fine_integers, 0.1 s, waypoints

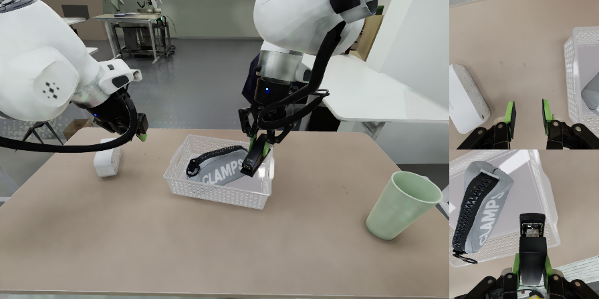R 433 -78 162, -23 13 -96, -51 -86 0, 28. L 505 255 141, 37 -17 -91, -19 -98 11, 36. Camera 21 9 484, 78 -1 -62, 1 -100 2
43309,-7844,16185,-29420,8014,3936,2758,50504,25458,14119,29274,-2534,5972,3564

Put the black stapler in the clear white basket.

43395,-7032,15971,-29058,9007,3808,88,50390,25444,14117,29251,-2554,5996,3558
